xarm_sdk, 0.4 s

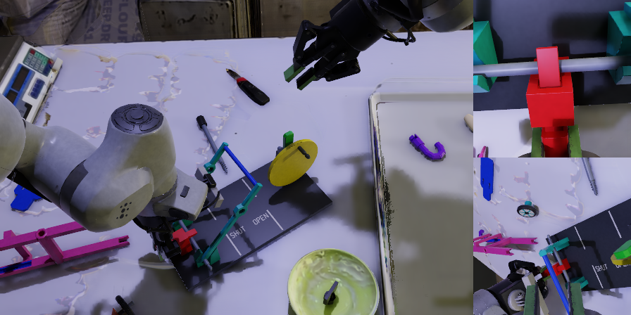R 622 18 279, -9 70 -70, 6 -70 -71, 23. L 401 264 53, -4 10 -99, -82 -57 -2, 18. Camera -8 13 846, 62 13 -78, 9 -99 -9
right.set_servo_cartesian([621.8, 18.0, 279.2, -134.8, 1.3, 6.0])
right.set_gripper_position(228)
left.set_servo_cartesian([400.5, 264.2, 53.4, -178.7, 6.3, -54.9])
left.set_gripper_position(171)

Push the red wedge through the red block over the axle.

right.set_gripper_position(229)
left.set_servo_cartesian([419.9, 248.4, 53.2, -179.1, 4.1, -55.3])
left.set_gripper_position(3)
